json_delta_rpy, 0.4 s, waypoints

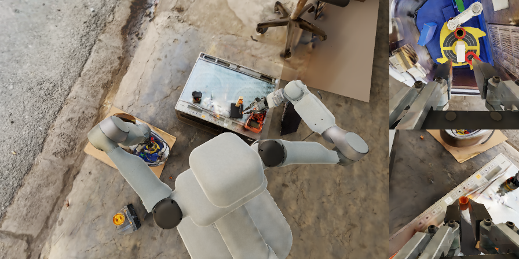R 249 -362 386, 23 68 -69, 96 -4 28, 12. L 404 211 168, 0 0 -100, 96 29 0, 26. Camera 23 89 1531, 23 -13 -96, -49 -87 0

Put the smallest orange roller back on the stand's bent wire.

{"right": {"position": {"x": -5.3, "y": 11.9, "z": -3.0}, "rotation": {"roll": -0.6, "pitch": -0.6, "yaw": 1.6}, "grip": 0.08}, "left": {"position": {"x": -0.1, "y": 0.3, "z": 0.1}, "rotation": {"roll": 0.1, "pitch": 0.0, "yaw": -0.1}, "grip": 0.26}}
